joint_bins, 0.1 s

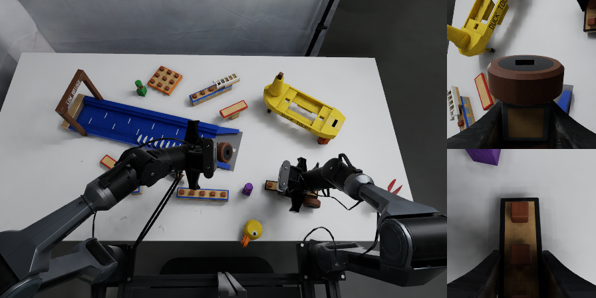R joints 20 88 -26 39 34 -104, 203 -205 32, 9 38 -92, 97 -26 -1, 31. L joints -47 77 -56 -19 28 71, 253 13 210, 42 -60 -68, -85 1 -53, 31. Camera -6 2 851, 38 -2 -92, -1 -100 2

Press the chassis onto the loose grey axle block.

128 125 125 124 133 133 0 128 128 128 128 128 128 0
